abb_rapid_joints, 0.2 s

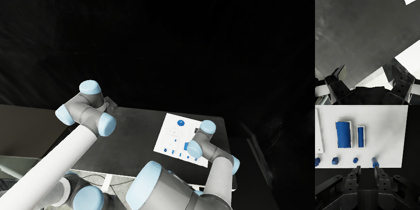R joints -215 -110 143 -123 -90 -20, 306 -302 100, -1 0 -100, -27 -96 0, 27. L joints -204 -117 115 -90 -89 18, 336 247 307, 3 0 -100, -68 -74 -2, 85. Camera -127 -43 964, 70 1 -71, 3 -100 3
T_ROB_R: MoveAbsJ [-215.1,-110.1,143.4,-122.9,-90.2,-19.5], vmax, fine, tool0;
T_ROB_R: g_MoveTo 27.4;
T_ROB_L: MoveAbsJ [-204.5,-116.6,115.5,-89.9,-89.2,17.9], vmax, fine, tool0;
T_ROB_L: g_MoveTo 84.9;

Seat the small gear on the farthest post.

T_ROB_R: MoveAbsJ [-200.4,-107.8,140.6,-122.6,-90.2,-4.9], vmax, fine, tool0;
T_ROB_R: g_MoveTo 27.5;
